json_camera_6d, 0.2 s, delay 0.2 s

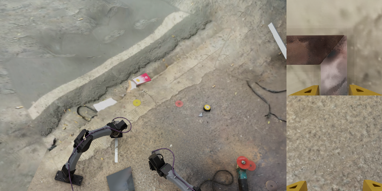R 84 459 1932, -15 -3 99, 97 -18 14, 45. L -213 307 2206, -4 23 97, 100 -3 5, 21. Camera 1995, 0 -59 -81
{"right": {"position": [0.084, 0.459, 1.932], "rotation": [-0.178, -0.982, -0.060, 0.973, -0.184, 0.140], "gripper": 0.045}, "left": {"position": [-0.213, 0.307, 2.206], "rotation": [-0.040, -0.972, 0.230, 0.998, -0.029, 0.053], "gripper": 0.021}}

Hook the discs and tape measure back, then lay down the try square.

{"right": {"position": [0.032, 0.462, 1.957], "rotation": [-0.202, -0.965, -0.167, 0.958, -0.231, 0.172], "gripper": 0.044}, "left": {"position": [-0.197, 0.301, 2.183], "rotation": [-0.248, -0.954, 0.170, 0.963, -0.223, 0.152], "gripper": 0.000}}
